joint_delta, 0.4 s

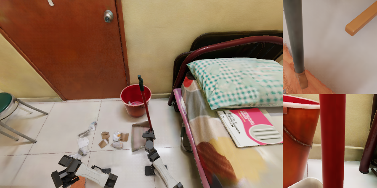R joints 27 40 21 18 38 -9, 294 -224 214, 98 -19 -2, -19 -97 17, 17. L joints 67 41 57 -82 -42 -56, -36 383 203, -50 55 -67, 74 67 0, 60. Camera -86 -115 1209, 62 -3 -78, -5 -100 0

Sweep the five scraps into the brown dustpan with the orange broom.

R501507498502507498483 L538476516484492530501
